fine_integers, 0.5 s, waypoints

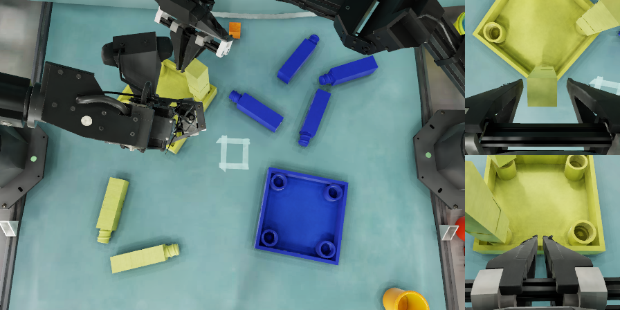R 194 104 44, -64 38 -67, 51 86 1, 5. L 47 124 120, 33 6 -94, 15 -99 -1, 52. Camera -131 7 668, 21 -1 -98, 0 -100 1
19400,10404,4433,-6035,-22441,-2819,456,4683,12357,11968,-30472,-2329,-5322,5166

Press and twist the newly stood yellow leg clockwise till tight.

19443,10070,3070,-6166,-22575,-2566,448,4975,12429,12524,-31283,-2661,150,5218
